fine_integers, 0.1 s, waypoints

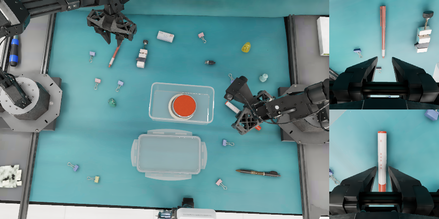R -8 -254 15, 13 16 -98, 79 -62 0, 23. L 213 194 83, -20 8 -98, -31 -95 -1, 29. Camera -237 -1 969, 24 1 -97, 4 -100 0
-766,-25388,1489,-27375,-13292,-2775,2276,21298,19419,8344,-30410,4884,3272,2852

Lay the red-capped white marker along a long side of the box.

-770,-25327,1773,-27454,-13171,-2736,0,21270,19334,8404,-30402,4894,3283,2956
